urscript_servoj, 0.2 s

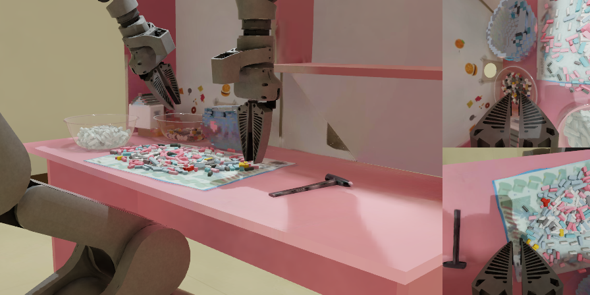R joints 18 -45 -126 -86 -15 42 53, 495 -230 36, 0 1 -100, 10 99 1, 19. L joints -17 50 114 -120 -51 63 -5, 596 170 105, 50 -3 -87, -86 -12 -49, 19. Camera -276 -986 258, 66 73 -19, 74 -67 0
servoj([0.3111, -0.7923, -2.2063, -1.5039, -0.2682, 0.7362, 0.9178]) # right
rq_move(215) # right
servoj([-0.2915, 0.8661, 1.9961, -2.0916, -0.8942, 1.1009, -0.0952]) # left
rq_move(216) # left

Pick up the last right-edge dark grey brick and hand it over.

servoj([0.3108, -0.7923, -2.2067, -1.5039, -0.2691, 0.7359, 0.9174]) # right
rq_move(211) # right
servoj([-0.3159, 0.8815, 1.9796, -2.1307, -0.9214, 1.1326, -0.0912]) # left
rq_move(215) # left
